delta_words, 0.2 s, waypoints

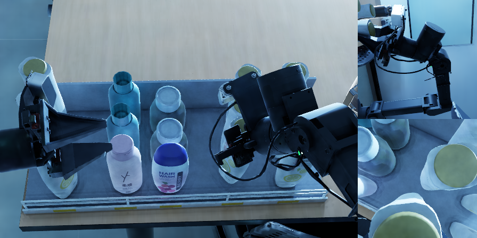R 139 676 378, -25 86 44, 88 2 48, 38. L -87 544 301, 98 -1 19, 2 -99 -14, 84. Camera 872, 3 85 52, 100 -4 0

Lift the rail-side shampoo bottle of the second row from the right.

R right 1 up 39 cw 1 tipleft 3 close 38 L up 2 away 1 tipaway 8 cw 1 tipleft 1 open 1
